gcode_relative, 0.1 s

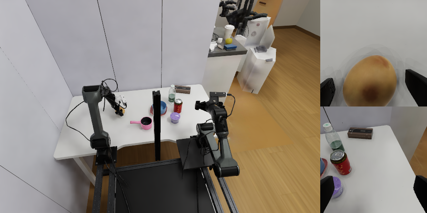R 114 -332 274, 86 -14 -50, -18 -98 -5, 106. L 378 227 31, 7 -27 -96, -96 -28 1, 99. Camera -554 60 963, 70 -11 -70, -16 -99 0

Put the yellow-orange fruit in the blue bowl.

T2 G91 G1 X0.0 Y0.0 Z0.0 A0.0 B0.0 C0.0 S96.3
